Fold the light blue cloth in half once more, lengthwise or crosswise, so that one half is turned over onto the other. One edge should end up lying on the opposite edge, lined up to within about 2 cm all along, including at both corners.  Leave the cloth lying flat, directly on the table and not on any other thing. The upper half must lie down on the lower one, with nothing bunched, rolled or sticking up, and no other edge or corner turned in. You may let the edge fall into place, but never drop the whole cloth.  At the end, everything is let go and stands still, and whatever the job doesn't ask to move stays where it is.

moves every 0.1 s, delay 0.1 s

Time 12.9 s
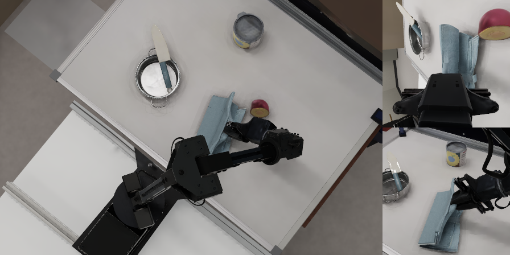C581 R518831298428562531443422525008

R509507495
R506507496
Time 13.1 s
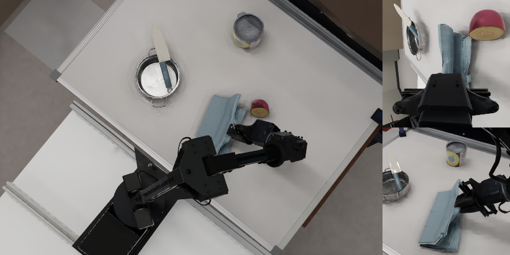C581 R520832297428562531444421525008

R505507497
R505508497
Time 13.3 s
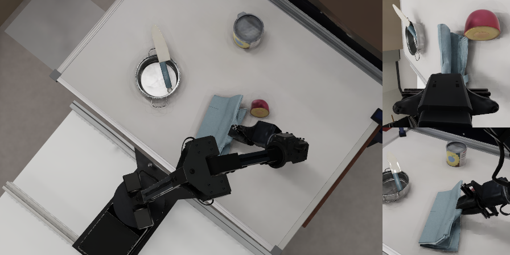C581 R520833297427561531445421525008

R505508496
R505508496
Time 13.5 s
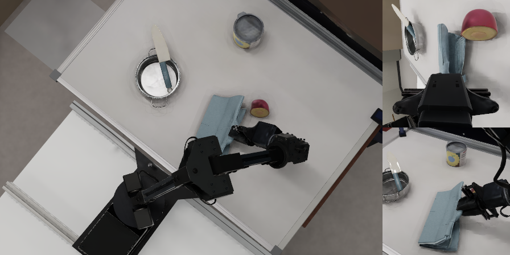C581 R520834297427560531445420525008

R505508497
R504506497
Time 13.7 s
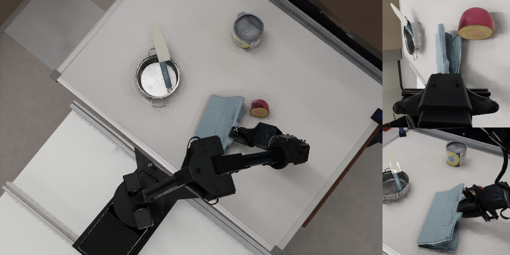C581 R521835296426560531445420525008

R504504497
R504502498
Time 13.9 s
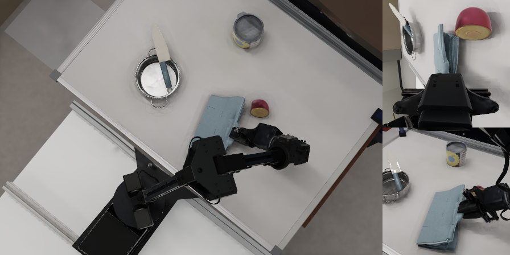C581 R521836296426560531445420525008

R503502498
R503502498
R503502498
R503502498
R503502498
R503501498
R503502498
R503502498
R503502498
R503502498
R503502498
R503502498
R503502498
R503502498
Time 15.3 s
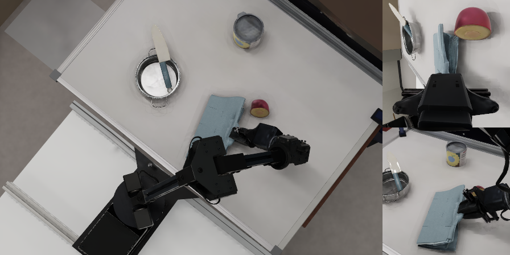C581 R521836296426560531445420525008

R503501498
R502501499
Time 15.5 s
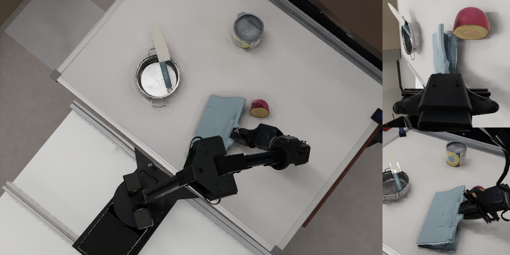C581 R521836296427560531445420525008

hold
hold
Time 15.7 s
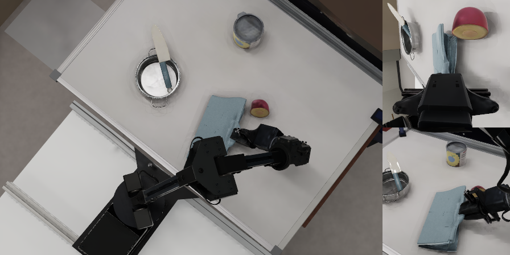C581 R522836296427561532445420525008

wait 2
R501499499500500500517
R502498499500500500517
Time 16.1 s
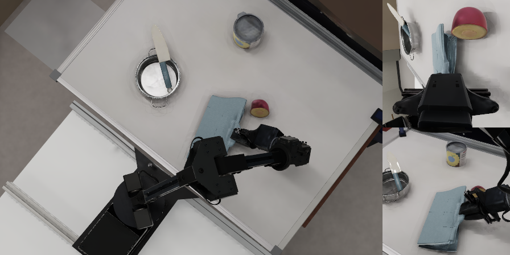C581 R522836296427561532444421525012

R506493497500500498512
R511488495499500497500
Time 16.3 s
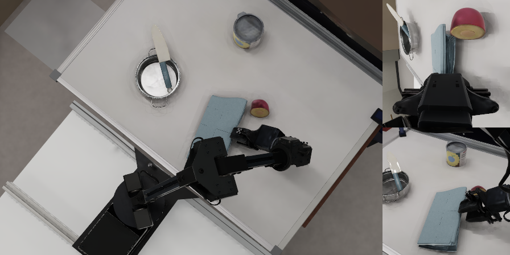C581 R523836295428562531443422525024

R517477495496501491500
R519467495493500485500
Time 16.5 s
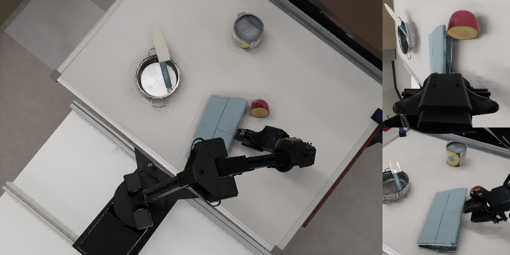C581 R526834294431566529440425527024

R519456498493499482500
R517451501493500482500
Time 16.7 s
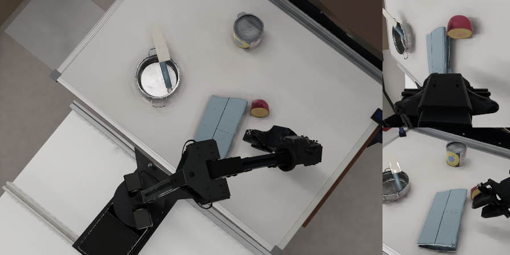C581 R530829293438574527433433530024

R508468502496499489500
R500486503500498496500
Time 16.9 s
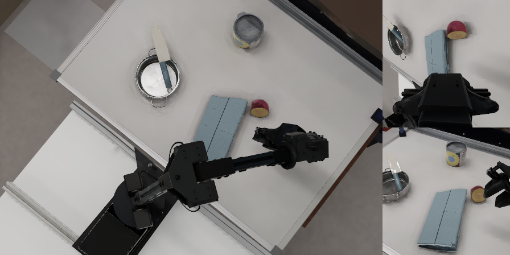C581 R535819293450583524424444534024

R496495502
R496497502
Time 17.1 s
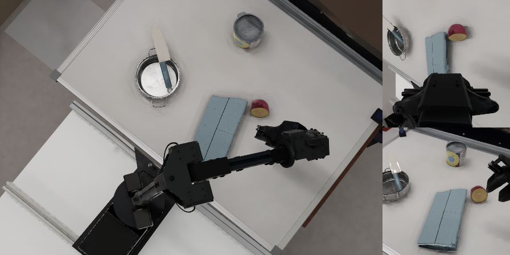C581 R535819293450583524424444534024

R496498502
R496498502
R496498501
R496498502
R496498502
R496498502
R496498502
R496498502
R496498502
R496498502
R497498501
R498498501
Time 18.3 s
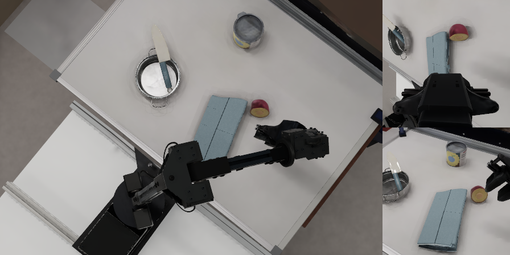C581 R534819293449583523424444533024

hold
hold
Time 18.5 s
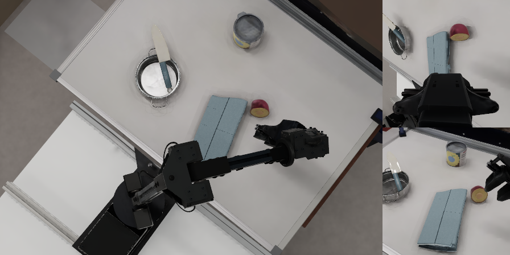C581 R534819293449583523424444533024

hold
hold
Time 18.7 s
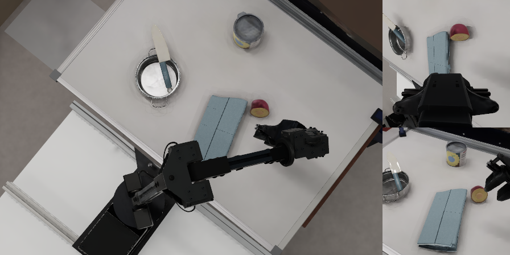C581 R534819293449583523424444533024

hold
hold
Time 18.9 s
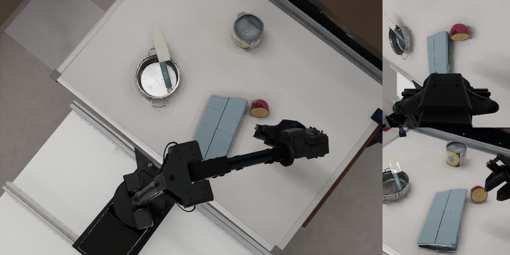C581 R534819293449583523424444533024

hold
hold
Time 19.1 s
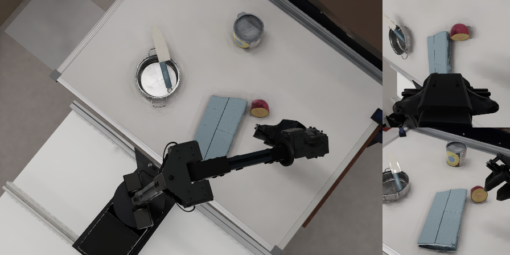C581 R534819293449583523424444533024

hold
hold
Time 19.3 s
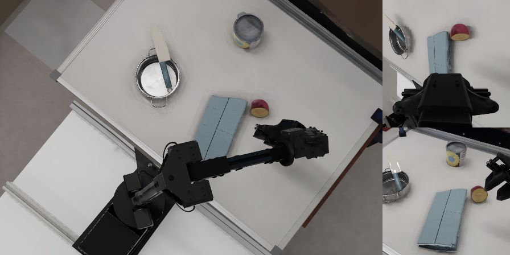C581 R534818293449583523424444533024

hold
hold
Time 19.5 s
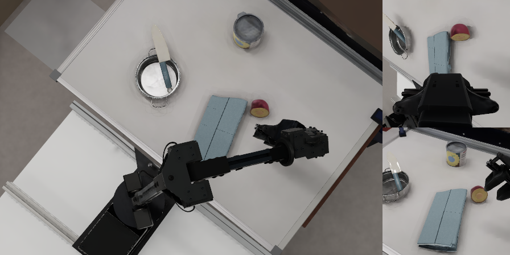C581 R534818293449583523424444533024

done
